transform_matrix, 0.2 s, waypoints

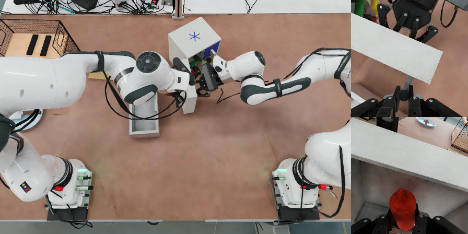R 393 -42 120, -6 78 -62, 90 31 30, 34. L 319 21 207, 16 -25 -96, -82 -57 1, 17. Camera -90 27 1044, 34 0 -94, 0 -100 0
right matrix: -0.432 0.900 -0.063 0.393 0.537 0.313 0.784 -0.042 0.725 0.304 -0.618 0.120; gripper: 0.034
left matrix: 0.547 -0.821 0.164 0.319 -0.784 -0.571 -0.245 0.021 0.295 0.005 -0.955 0.207; gripper: 0.017

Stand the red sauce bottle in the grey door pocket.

right matrix: -0.455 0.889 -0.054 0.392 0.531 0.320 0.785 -0.036 0.715 0.328 -0.618 0.112; gripper: 0.000
left matrix: 0.547 -0.821 0.164 0.319 -0.784 -0.571 -0.245 0.021 0.295 0.005 -0.956 0.207; gripper: 0.000
